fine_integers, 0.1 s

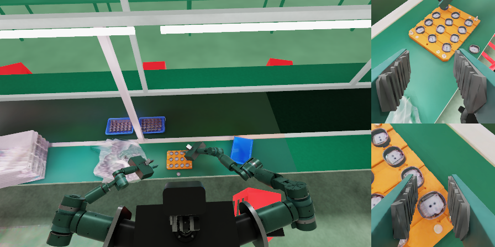R 567 -30 47, 42 50 -75, 76 -64 0, 28. L 426 193 157, 46 -57 -68, -78 -62 0, 40. Camera -137 1 1440, 56 -2 -82, -5 -100 -1
56745,-3037,4727,-24429,-11352,-9157,2811,42594,19297,15662,23404,-11266,10279,4026

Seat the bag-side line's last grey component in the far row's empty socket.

56824,-2981,4224,-24417,-11384,-9208,0,42654,19509,15647,23352,-11300,10239,3891
